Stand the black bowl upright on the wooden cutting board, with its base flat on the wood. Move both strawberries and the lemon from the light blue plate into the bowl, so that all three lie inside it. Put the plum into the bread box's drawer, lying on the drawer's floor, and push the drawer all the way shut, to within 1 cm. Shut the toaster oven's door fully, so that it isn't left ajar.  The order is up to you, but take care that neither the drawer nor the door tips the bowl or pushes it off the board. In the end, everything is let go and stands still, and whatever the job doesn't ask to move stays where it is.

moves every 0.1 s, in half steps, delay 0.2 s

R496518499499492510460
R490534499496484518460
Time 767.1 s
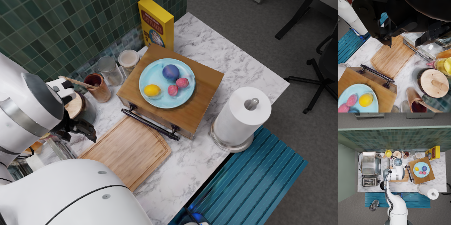C570 R424665284509599487599490494086e502567212

R484554496492476531460
R486562494490472538460
R487566496489470542460
R489564494490468544460
R487562493490468544460
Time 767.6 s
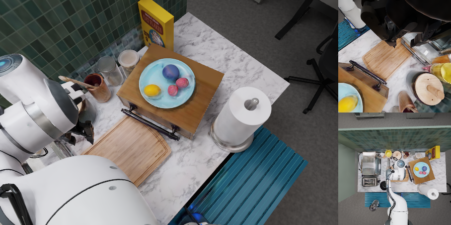C570 R420674284498599483600503506051e502567213

R484560493493468544464
R480562494493468544473
R479566499493468544482
R479568502492468542491
R479570504492468542500
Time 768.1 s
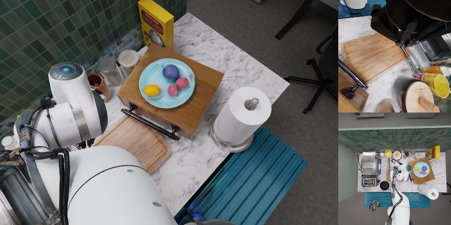C570 R418686282476594474592530525005e503568215

R476572507495468542500
R475572509495470542500
R473572507495470542500
R470568507493468544500
R467564504490466544500
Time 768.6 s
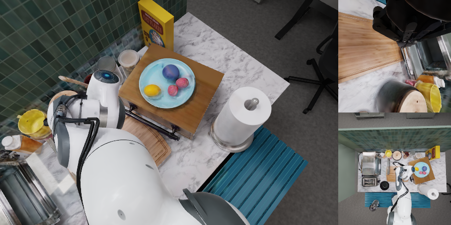C570 R415699281460583462574554540000e498572224

R463560503489466545500
R460554500490476533500
R460548500493486521500
R462536499496492513500
R465524496499496510500
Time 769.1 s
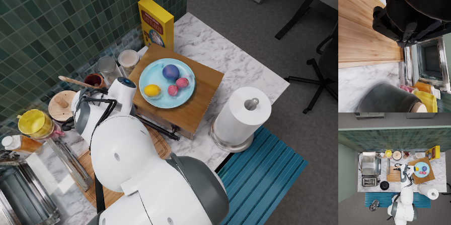C570 R412713279451571450553570548000e492580237

R472510500500498508500
R476508504500500506500
R479508507
R479510507
R479514507
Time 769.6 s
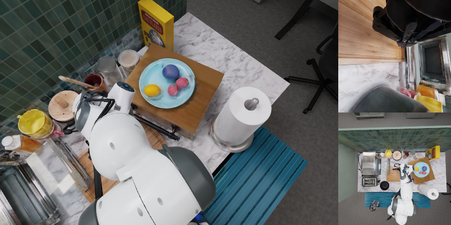C570 R409719277451569447549572548000e489584241

R477518506
R479518507
R480514509
R483508511
R483504514504502504500
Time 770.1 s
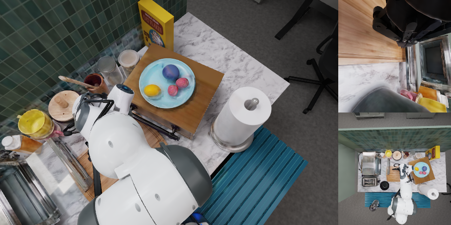C570 R408721275451568446549573548000e488585242

R483502514504502504500
R487500510
R492502506
R496502501
hold
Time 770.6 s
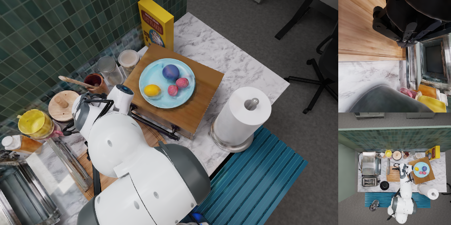C570 R406721277449568448548573549000e488586243

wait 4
R490512490
R479526479
R470534468
R466540461
R469530461
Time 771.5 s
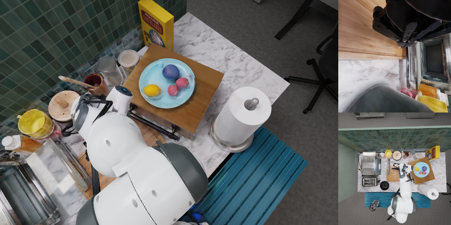C570 R404723276448568448548573549000e487587243

R473518465
R481492473
R489470480
R494444486
R494418483
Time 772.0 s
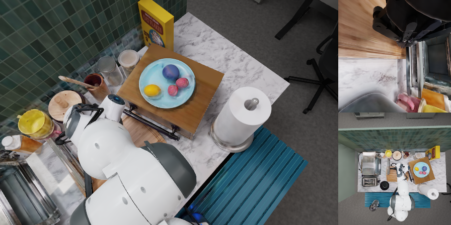C570 R397728270449568448547573549000e484589243

R487392470
R480370458
R470354442
R471372441493498501500
R462370428490498501500
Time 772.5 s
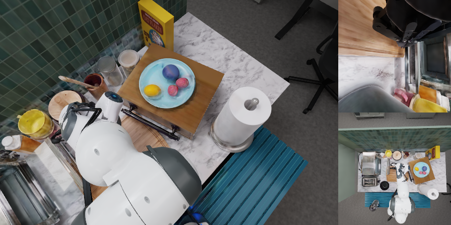C570 R397721272449570451549571551000e485585240

R454372413489496500500
R459394414487496501500
R454392404487494501500
R451396393486494500500
R449394387487494499500
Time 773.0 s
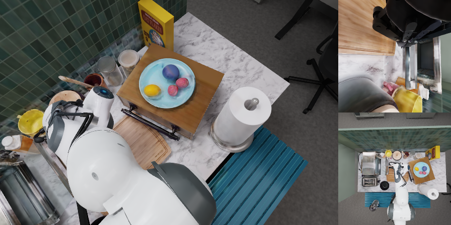C570 R392706270447571453549570551000e489578232

R444398383487496499500
R444406383489496497500
R446418387490496499500
R450432394492498497500
R467450420492500497500
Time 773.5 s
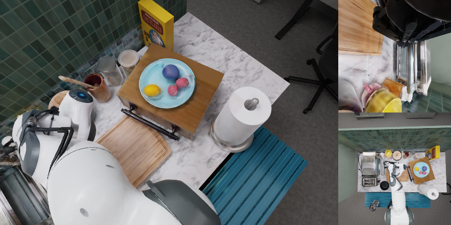C570 R380692258448569451547572551000e490574225

R473460431494500497500
R476466442494502497500
R477468449
R477470449
R479470451
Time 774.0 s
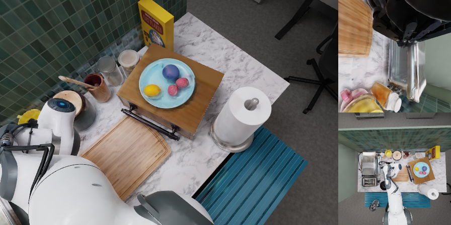C570 R373687247449569449547572550000e490573221

R480472455
R483474460
R484474462
R484476465
R484476465
